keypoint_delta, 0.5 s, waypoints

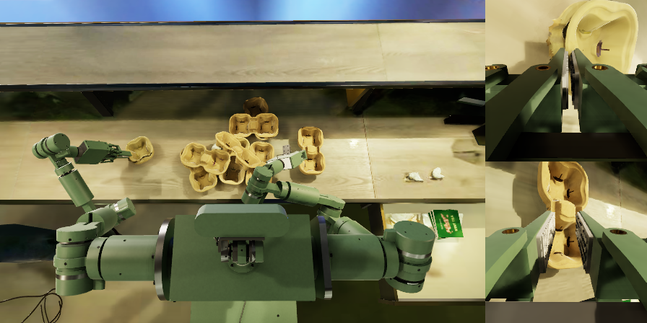R 220 1117 445, 48 73 48, 84 -54 -2, 20. L -494 1201 476, 47 84 28, 71 -55 44, 2. Camera 1270, -1 94 35, 100 1 0

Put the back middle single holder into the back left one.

R500500500496502500504497500 L498487498514489510485511492
